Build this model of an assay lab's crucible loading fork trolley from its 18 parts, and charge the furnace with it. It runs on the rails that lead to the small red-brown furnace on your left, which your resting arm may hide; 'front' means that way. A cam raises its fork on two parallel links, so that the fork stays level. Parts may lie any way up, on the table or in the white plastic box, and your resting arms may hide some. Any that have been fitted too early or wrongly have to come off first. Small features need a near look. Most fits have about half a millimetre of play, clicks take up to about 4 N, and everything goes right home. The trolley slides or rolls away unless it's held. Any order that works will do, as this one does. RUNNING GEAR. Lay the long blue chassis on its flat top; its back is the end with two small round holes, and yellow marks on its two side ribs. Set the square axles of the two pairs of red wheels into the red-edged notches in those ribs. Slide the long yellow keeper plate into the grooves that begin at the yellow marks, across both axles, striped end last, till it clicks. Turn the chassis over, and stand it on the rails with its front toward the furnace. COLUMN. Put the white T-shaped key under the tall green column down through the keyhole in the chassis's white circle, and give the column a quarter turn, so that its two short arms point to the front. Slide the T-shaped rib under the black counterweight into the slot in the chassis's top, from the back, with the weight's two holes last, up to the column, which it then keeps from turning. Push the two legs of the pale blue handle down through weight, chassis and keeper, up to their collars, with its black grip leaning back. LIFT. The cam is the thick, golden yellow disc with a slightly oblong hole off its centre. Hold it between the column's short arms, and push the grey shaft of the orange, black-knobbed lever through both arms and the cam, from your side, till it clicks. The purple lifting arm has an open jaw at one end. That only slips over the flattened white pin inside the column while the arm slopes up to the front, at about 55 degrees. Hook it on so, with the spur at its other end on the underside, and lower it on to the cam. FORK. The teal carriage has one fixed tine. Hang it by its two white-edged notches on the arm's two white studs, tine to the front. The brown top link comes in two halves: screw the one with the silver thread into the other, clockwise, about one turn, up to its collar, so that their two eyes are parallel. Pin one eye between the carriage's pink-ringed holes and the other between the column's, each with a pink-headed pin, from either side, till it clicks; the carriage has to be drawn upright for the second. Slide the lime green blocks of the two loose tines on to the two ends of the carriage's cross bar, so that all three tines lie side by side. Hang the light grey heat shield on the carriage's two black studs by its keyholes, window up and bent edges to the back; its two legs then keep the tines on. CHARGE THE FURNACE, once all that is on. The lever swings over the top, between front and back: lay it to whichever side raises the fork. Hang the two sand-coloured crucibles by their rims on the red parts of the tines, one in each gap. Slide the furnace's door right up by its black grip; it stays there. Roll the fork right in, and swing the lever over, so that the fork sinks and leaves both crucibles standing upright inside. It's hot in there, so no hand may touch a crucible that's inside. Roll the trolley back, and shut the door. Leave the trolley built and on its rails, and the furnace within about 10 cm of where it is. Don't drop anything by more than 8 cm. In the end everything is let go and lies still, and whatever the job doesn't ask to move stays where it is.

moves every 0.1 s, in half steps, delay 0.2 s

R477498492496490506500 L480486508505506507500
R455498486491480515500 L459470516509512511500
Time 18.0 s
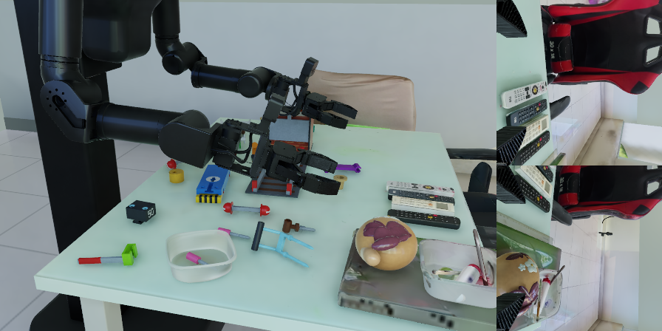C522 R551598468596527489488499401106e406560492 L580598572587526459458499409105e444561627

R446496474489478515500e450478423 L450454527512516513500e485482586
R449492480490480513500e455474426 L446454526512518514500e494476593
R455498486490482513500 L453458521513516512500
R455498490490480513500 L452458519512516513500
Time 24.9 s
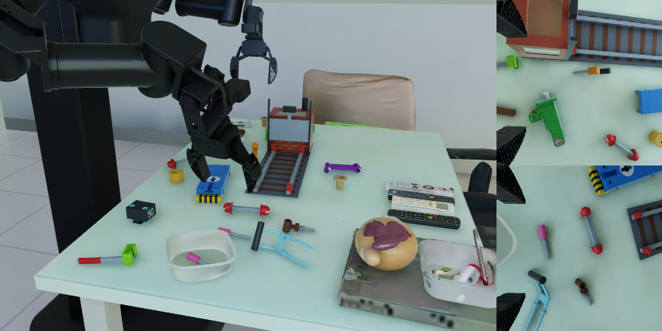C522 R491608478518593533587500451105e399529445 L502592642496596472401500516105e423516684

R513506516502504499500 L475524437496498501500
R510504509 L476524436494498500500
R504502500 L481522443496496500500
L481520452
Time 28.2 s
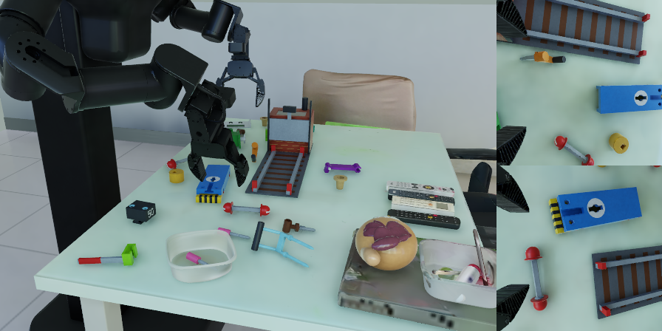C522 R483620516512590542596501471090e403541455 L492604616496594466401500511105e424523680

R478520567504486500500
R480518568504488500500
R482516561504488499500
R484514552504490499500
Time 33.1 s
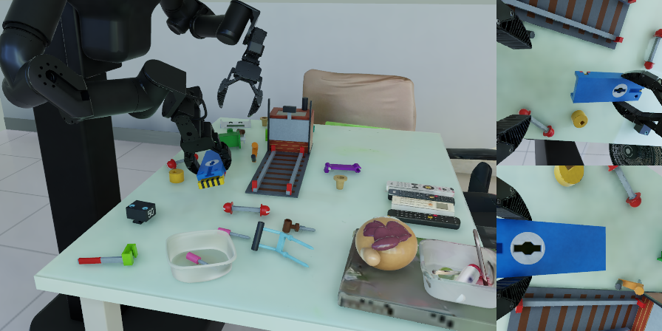C522 R476623547528582550595470496068e398545461 L488600598466584457407464503084e445535673

R493474494504492466490 L494488438492492533500e563520464
R493474492502492467490 L494488438492492533500e561514464
R494474491501494465490 L496490443493492531500
R493472494501494465490 L493488440492492533500
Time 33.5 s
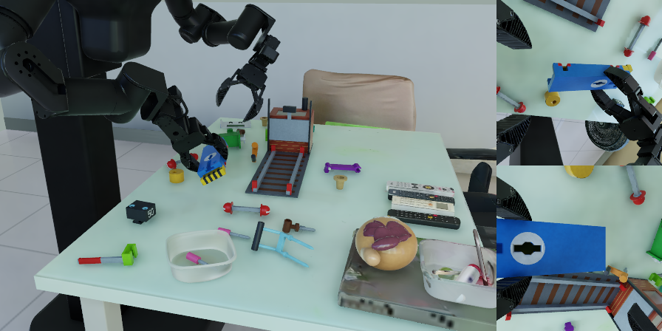C522 R477618545546572552584446500068e391539455 L486597585450570450419442500084e456541665

R493474494502492467490 L490488439493492535500
R494476491502492467490 L493488440494492533500e544512459
R496478489501494465490 L493488440492492533500e541506462
R494478490502494467490 L496490443494492533500
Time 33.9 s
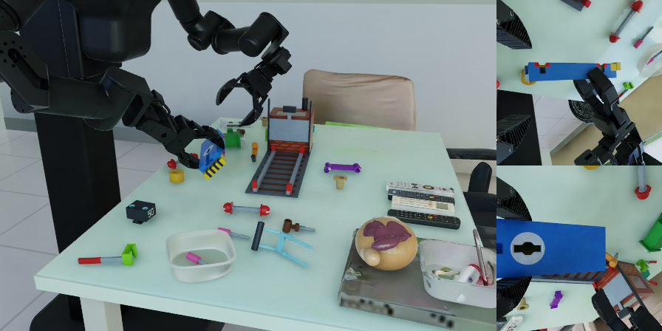C522 R477612544560559555569428502068e388535452 L483595573439555444433426500084e463545656

R493478492502492467490 L493490440494492533500
R496476491501492465490 L490488444493492531500
R496478491499494466490 L492490449493492531500e523506465
R496478489500494468490 L494492459495494526500e523500476
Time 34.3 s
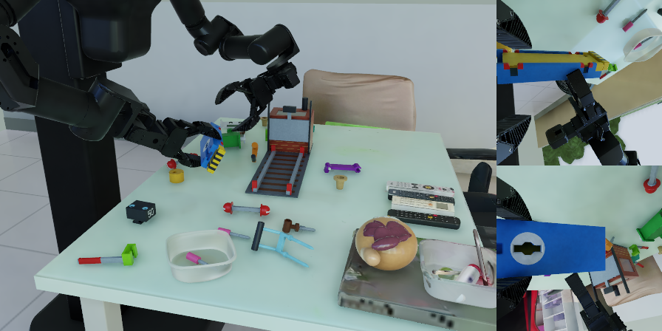C522 R476606542571538559544410504068e386532450 L481592560431535437455411501084e470548646

R496476489502494467490 L501496471499494518500
R497476488501494465490 L497494471496496517500
R498478490501494465490 L495496472496496517500
R499476492501494465490 L498498484497498510500
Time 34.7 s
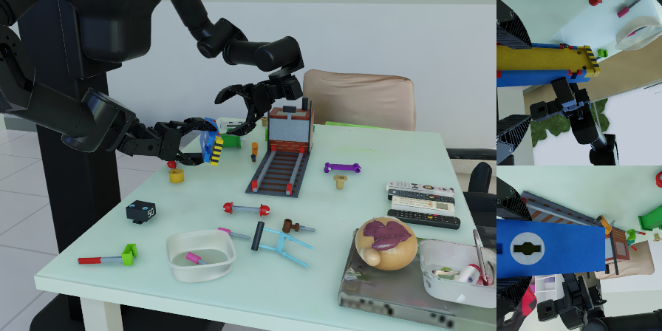C522 R476601540576521562523403505068e385532451 L480590553429523433468405502084e472549641

R499476492502494467490 L500498496e514490507
R502486495501496480490 Le516486513
R504488494500498483490 L505504507
R504480494502496478490 L501504504
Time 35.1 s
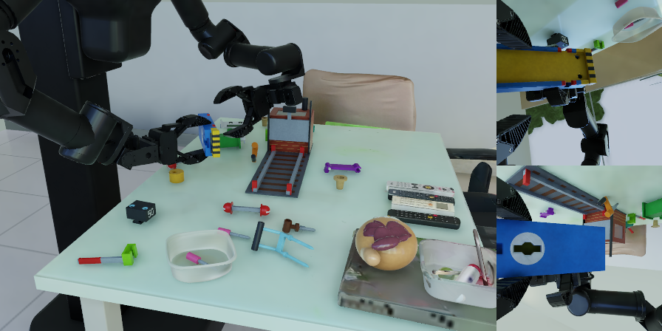C522 R475597538576502566499400505068e385534453 L480589550429517432473404504084e474549639

R504484494501496480490 L501504504
R506486493501498482490
R505482491501498480490
R505484491501498480490 Le508490510
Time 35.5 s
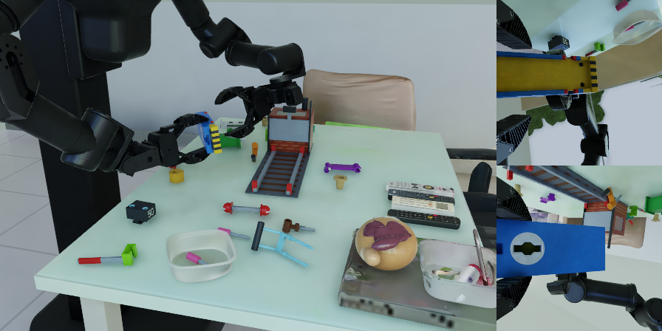C522 R475594538574493567486401504068e386536454 L480590550429517432473404504084e474548639

R505484491501498480490 Le511490511
R505490496500498489490
R506496498
R504496499
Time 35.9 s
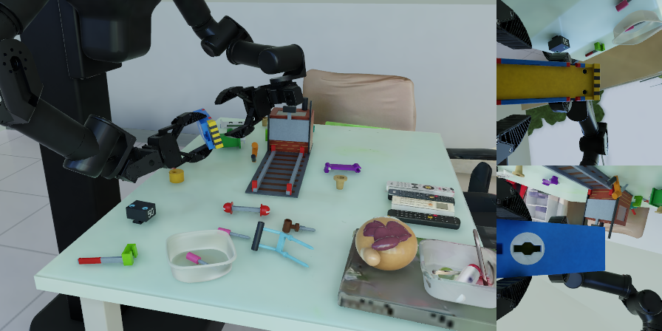C522 R475591537571483569474404503068e387537455 L480590550429518432473404503084e476547640

R504496499
R504496499
R504496499
R504496499
